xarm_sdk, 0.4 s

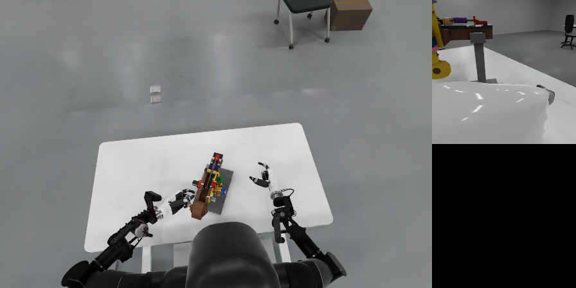R 458 -197 153, 56 82 -11, 82 -57 1, 75, tips -63 118 188, -70 206 193, -55 135 143, -77 133 138, -98 136 136. L 346 87 210, 6 -95 31, 87 -10 -48, 10, tips 23 139 189, 28 169 200, 30 137 150, 52 135 148, 72 138 148. Camera 2 -7 1229, 50 -1 -87, -6 -100 -2
right.set_servo_cartesian([458.1, -196.7, 153.3, 175.8, -83.6, 59.7])
right.set_gripper_position(727)
right.move_thumb(-63.2, 117.8, 188.2)
right.move_index(-70.4, 205.6, 192.5)
right.move_middle(-54.9, 134.7, 143.2)
right.move_ring(-77.2, 133.3, 137.7)
right.move_little(-97.7, 136.4, 135.6)
left.set_servo_cartesian([346.1, 87.2, 209.7, -57.0, 55.2, -148.5])
left.set_gripper_position(100)
left.move_thumb(23.5, 138.5, 189.3)
left.move_index(28.5, 169.2, 199.7)
left.move_middle(29.7, 136.9, 150.5)
left.move_ring(52.1, 134.6, 147.7)
left.move_little(72.3, 137.5, 148.2)

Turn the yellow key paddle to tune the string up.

right.set_gripper_position(770)
right.move_thumb(-63.0, 118.4, 188.1)
right.move_index(-70.4, 205.4, 192.6)
left.set_servo_cartesian([341.0, 74.2, 211.6, -56.5, 55.1, -148.1])
left.set_gripper_position(80)
